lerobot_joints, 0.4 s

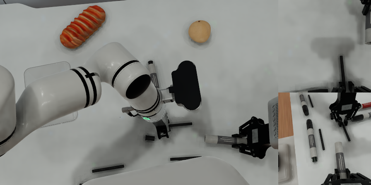R joints 12 66 45 92 -82 42 -73, 234 -224 50, 10 49 -86, 98 -22 -1, 18. L joints -77 -117 150 45 -87 -51 35, 300 -68 14, -2 -26 -96, -100 2 1, 16. Camera 97 22 774, 36 -4 -93, -11 -99 0
{"right_j1.pos": 11.7, "right_j2.pos": 65.6, "right_j3.pos": 44.8, "right_j4.pos": 91.6, "right_j5.pos": -81.8, "right_j6.pos": 41.8, "right_j7.pos": -72.7, "right_grip.pos": 30, "left_j1.pos": -76.9, "left_j2.pos": -117.2, "left_j3.pos": 150.5, "left_j4.pos": 44.6, "left_j5.pos": -87.4, "left_j6.pos": -50.5, "left_j7.pos": 35.3, "left_grip.pos": 25}

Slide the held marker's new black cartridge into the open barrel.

{"right_j1.pos": 11.7, "right_j2.pos": 65.6, "right_j3.pos": 44.8, "right_j4.pos": 91.6, "right_j5.pos": -81.8, "right_j6.pos": 41.8, "right_j7.pos": -72.7, "right_grip.pos": 0, "left_j1.pos": -76.7, "left_j2.pos": -117.8, "left_j3.pos": 150.5, "left_j4.pos": 43.4, "left_j5.pos": -87.6, "left_j6.pos": -50.1, "left_j7.pos": 36.3, "left_grip.pos": 24}
